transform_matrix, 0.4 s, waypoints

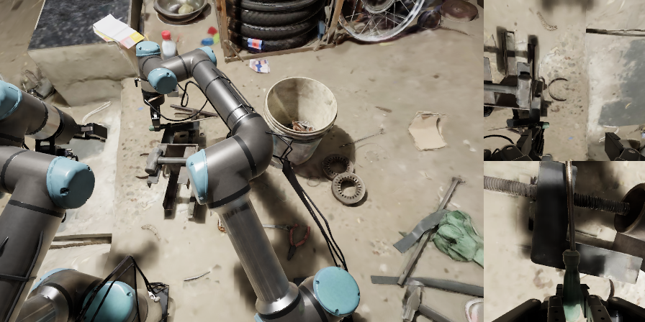R 644 247 144, -20 14 -97, -97 -16 17, 23. L 376 337 411, 44 1 -90, 0 100 1, 88. Camera -120 -47 1004, 56 -2 -83, -7 -100 -2
right matrix: 0.127 -0.972 -0.197 0.644 -0.977 -0.157 0.143 0.247 -0.170 0.175 -0.970 0.144; gripper: 0.023
left matrix: -0.896 0.003 0.443 0.376 0.006 1.000 0.006 0.337 -0.443 0.008 -0.896 0.411; gripper: 0.088

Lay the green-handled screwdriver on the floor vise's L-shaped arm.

right matrix: 0.127 -0.972 -0.196 0.648 -0.978 -0.156 0.141 0.247 -0.168 0.174 -0.970 0.139; gripper: 0.000
